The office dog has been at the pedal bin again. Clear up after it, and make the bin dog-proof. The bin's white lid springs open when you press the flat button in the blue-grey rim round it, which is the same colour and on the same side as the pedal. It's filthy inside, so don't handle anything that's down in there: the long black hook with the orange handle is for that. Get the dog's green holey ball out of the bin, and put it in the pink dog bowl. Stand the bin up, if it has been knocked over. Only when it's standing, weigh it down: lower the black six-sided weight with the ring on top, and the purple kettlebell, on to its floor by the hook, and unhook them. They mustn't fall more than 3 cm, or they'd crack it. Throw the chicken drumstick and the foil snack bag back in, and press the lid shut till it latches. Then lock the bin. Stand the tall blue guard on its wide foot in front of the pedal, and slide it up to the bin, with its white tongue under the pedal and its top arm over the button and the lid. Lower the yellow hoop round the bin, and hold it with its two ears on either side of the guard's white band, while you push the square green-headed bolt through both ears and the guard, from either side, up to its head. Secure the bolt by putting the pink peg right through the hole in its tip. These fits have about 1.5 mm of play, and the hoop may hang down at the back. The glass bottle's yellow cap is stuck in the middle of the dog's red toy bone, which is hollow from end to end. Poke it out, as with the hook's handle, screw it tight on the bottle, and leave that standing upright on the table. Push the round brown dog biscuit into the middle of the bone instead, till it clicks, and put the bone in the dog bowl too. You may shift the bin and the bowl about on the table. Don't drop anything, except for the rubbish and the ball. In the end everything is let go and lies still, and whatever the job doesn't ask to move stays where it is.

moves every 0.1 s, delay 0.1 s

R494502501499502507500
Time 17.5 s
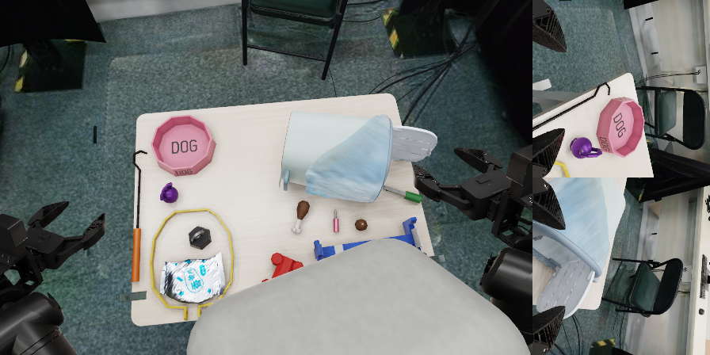C572 R584664317471558576593499536093e584655198 L393697298525557578596499471092e439657188

R489504503497503515500
R489508504497503518500
R495510504497504518500
R497512501496505518500e490503509
R498510502497505518500e493502508
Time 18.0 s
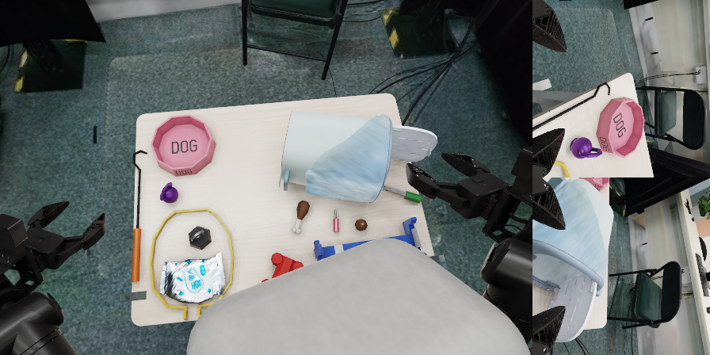C572 R580668318460554574592525531093e578658203 L393697298525557578596499471092e439657188

R501509502497505517500
R501510501497505518500
R501508502497505517484
R503509500496505517484
R502508501496504517470
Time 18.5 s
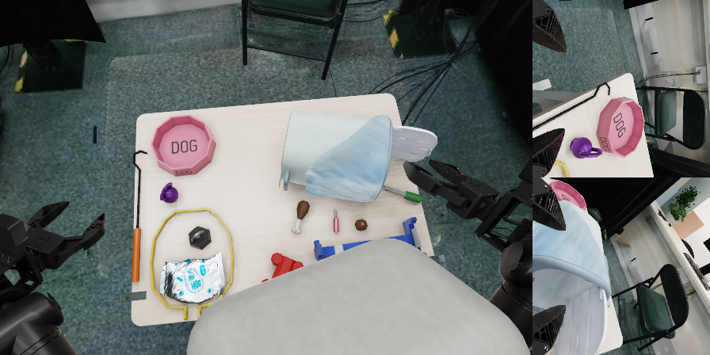C572 R578673318450545574581554522087e576658206 L393697298525557578596499471092e439657188

R502509501496505517476
R501507502496505518469
R502508500496505518478
R502507501497505518484
R502508500496505517493
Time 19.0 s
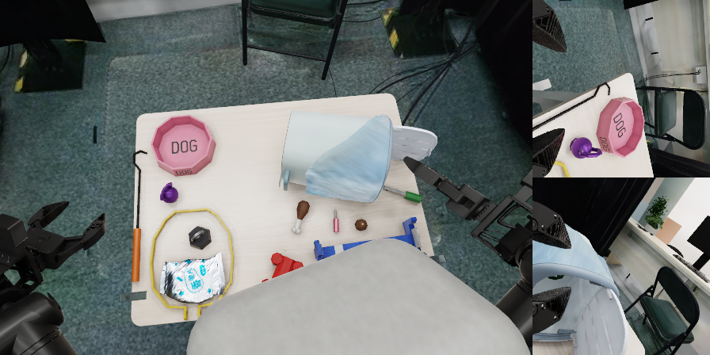C572 R578676318443533575561578512048e577659208 L393697298525557578596499471092e439657188

R502508500496504518500
R501507501497504518500
R501507501496505518500
R501507501496505517500
R501505500498503510500
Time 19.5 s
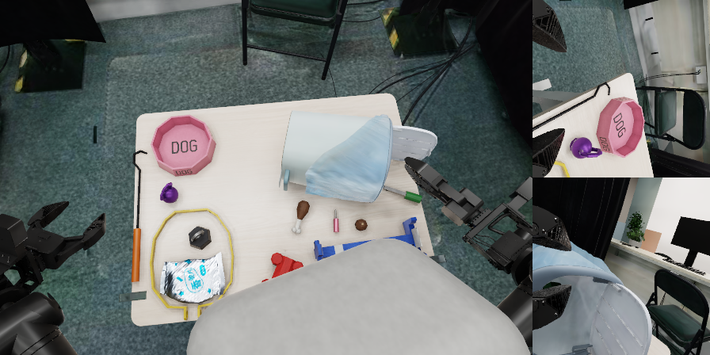C572 R577679318440521577535594502044e578659209 L393697298525557578596499471092e439657188

R501504500498502511500
R500504501497503515500e502500502
R501505501497503511500e505499496
R501506500497503510500
R500506499497503514500
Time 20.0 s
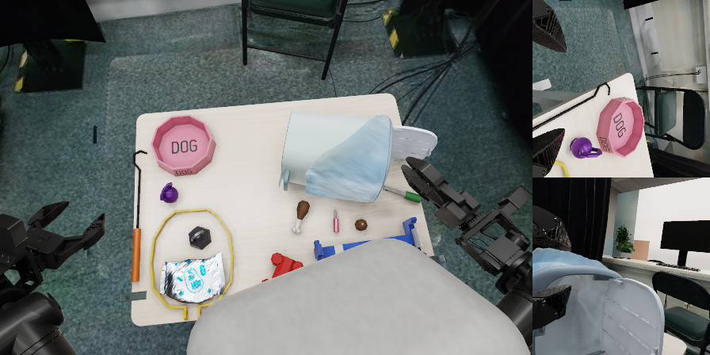C572 R577680319440512579516599497044e578659210 L393697298525557578596499471092e439657188

R500504500498502511500
R500502501499501504500
hold
hold
hold
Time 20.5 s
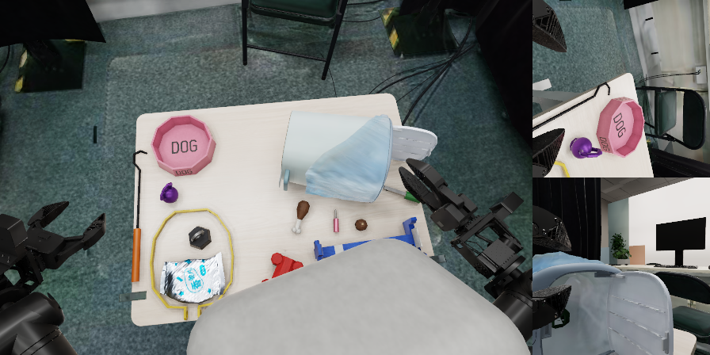C572 R577682318441508580505600494044e578659211 L393697298525557578596499471092e439657188

R493502512 L501501499501506505500
R485503523 L502502497501513510500
R480502524500499501494 L503504495501516512500e471487485
R482502520500499501494 L503505495501516512500e469485484
R485502517500500501492e505499500 L503507493500516512500
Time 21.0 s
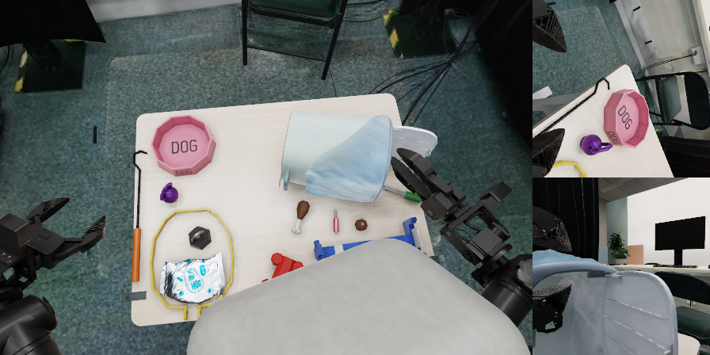C572 R573683326441508581504600494041e577659213 L394697298530559575588512455092e432654185

R486501516500499501495e507499499 L503506494501516512500
R487499508499498499500 L503505494501515512500
R491493505 L502505494500515512500
R485481506499500493500 L503504495501515512500
R478476506498500488500e498499481 L502504496501514511500
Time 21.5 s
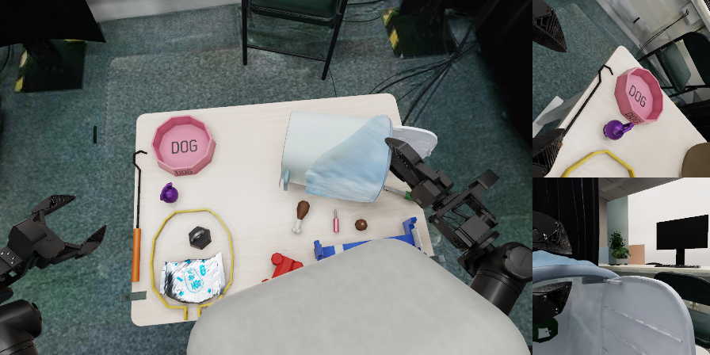C572 R567681332442510581506600492036e577659213 L396699296536565567568531434092e422649182

R478479502499499491500 L502504496500510507500
R475481501499498490500 L501504496500510507500
R475479505498499488500e500499490 L502504496501512509500
R475477504500498491500e505498491 L501503496501509508500
R474481503500498491500 L502503496500509508500
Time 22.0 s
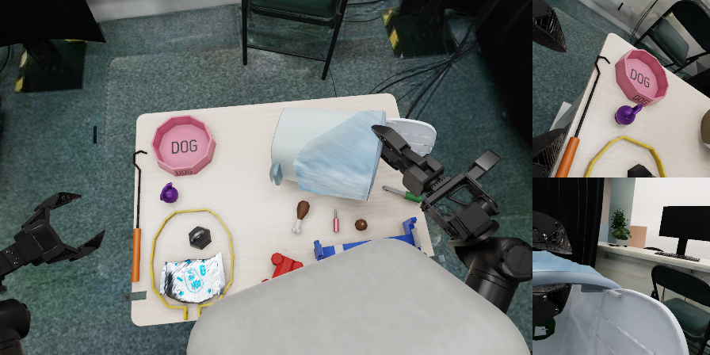C572 R557671335445524580525596489036e576659207 L397700295539569561548541423092e415645182

R472483504498499488500 L503504496500512509500
R474480505500499491500e506499498 L502502497501510507500
R472480506501498491500e512499500 L501503497501510507500
R468486504498498488500 L502503496501512509500
R470484504499498491500 L501503497501510508500
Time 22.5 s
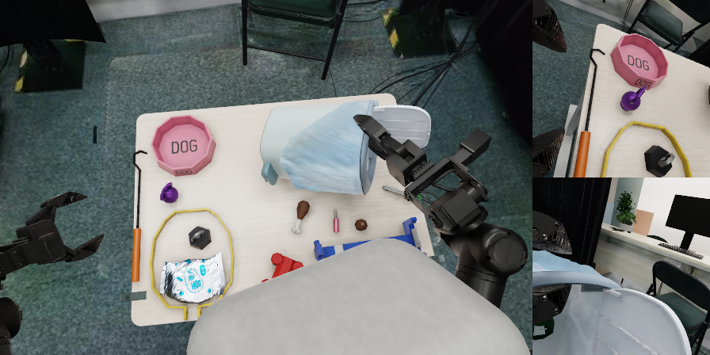C572 R546665337451536579543589486036e578658207 L398701293539574554527547416092e411642183

R470481507501498491500e508500512 L501503497501510508500
R469486508500499488500e513500516 L502504496501512509500
R468487504500497491500 L502502497500509507500
R468488505500497491500 L502502497501510508500
R469490508500498489500e505500527 L503503496502514511500
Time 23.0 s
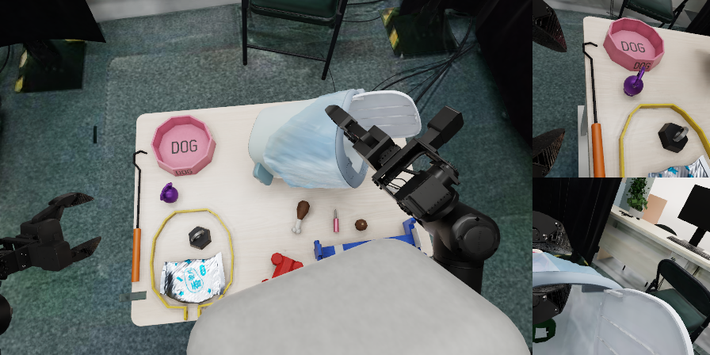C572 R532660339457546577558580485036e578659214 L399702292538579549504551414092e406639185

R461488508500497489500e507499531 L503504495501516512500
R461492507500496487500 L503504494501516512500
R461495508500496487500 L503503495502516512500
R463497509500496488500 L504502496502516512500
R462500508499496488500e499493538 L505503496501516512500
